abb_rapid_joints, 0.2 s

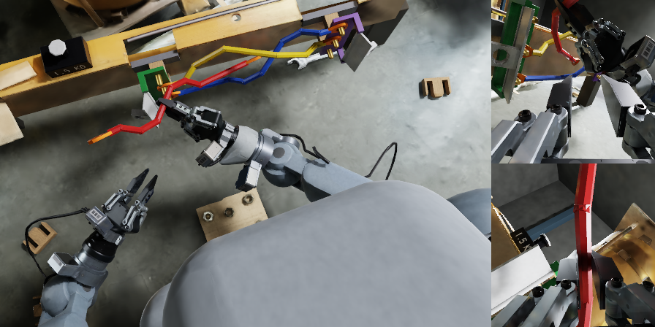R joints -66 72 -11 81 -69 23 46, 407 82 380, 62 65 43, -2 -54 84, 12. L joints 96 -47 -19 -88 -59 -30 59, 293 161 312, 57 -81 12, -79 -50 36, 25. Camera 101 23 1206, 16 -6 -98, -35 -94 0
T_ROB_R: MoveAbsJ [-66.5,72.1,-11.0,81.4,-68.6,23.3,45.5], vmax, fine, tool0;
T_ROB_R: g_MoveTo 12.0;
T_ROB_L: MoveAbsJ [95.5,-47.2,-19.1,-88.2,-59.4,-29.9,59.4], vmax, fine, tool0;
T_ROB_L: g_MoveTo 25.0;

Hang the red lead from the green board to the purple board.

T_ROB_R: MoveAbsJ [-66.0,70.8,-10.1,78.5,-67.6,24.5,48.3], vmax, fine, tool0;
T_ROB_R: g_MoveTo 0.0;
T_ROB_L: g_MoveTo 25.9;
